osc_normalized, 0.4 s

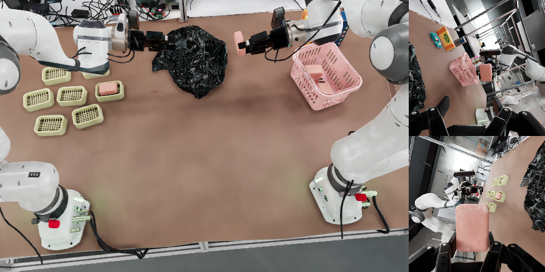R 469 -202 302, -7 98 -18, 35 -15 -93, 54. L 521 49 301, -5 -99 -15, -43 -12 90, 79. Camera -288 -18 1116, 45 -2 -90, -8 -100 -2

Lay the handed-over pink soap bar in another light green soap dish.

[0.031, 0.360, 0.010, 0.164, 0.014, -0.008, 0.70, 0.002, -0.289, 0.028, -0.121, 0.073, 0.083, -0.74]
